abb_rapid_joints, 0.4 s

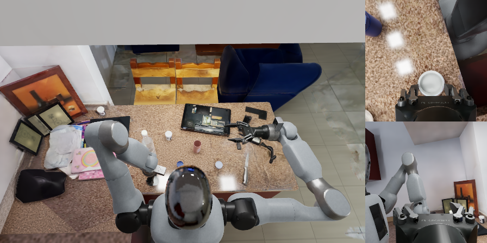R joints -92 -4 57 103 100 -8 -80, 334 -201 432, -4 99 10, 99 6 -15, 79. L joints 105 78 -41 -137 -74 15 12, 248 183 13, 0 0 -100, -95 31 0, 55. Camera -150 23 1272, 55 -2 -84, -3 -100 0
T_ROB_R: MoveAbsJ [-92.0,-3.7,57.0,102.6,99.8,-8.2,-79.8], vmax, fine, tool0;
T_ROB_R: g_MoveTo 78.9;
T_ROB_L: MoveAbsJ [105.2,78.2,-41.2,-136.5,-74.4,15.3,12.0], vmax, fine, tool0;
T_ROB_L: g_MoveTo 55.1;

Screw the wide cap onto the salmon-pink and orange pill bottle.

T_ROB_R: g_MoveTo 79.0;
T_ROB_L: MoveAbsJ [101.8,77.6,-41.3,-137.2,-73.8,14.3,15.1], vmax, fine, tool0;
T_ROB_L: g_MoveTo 15.0;
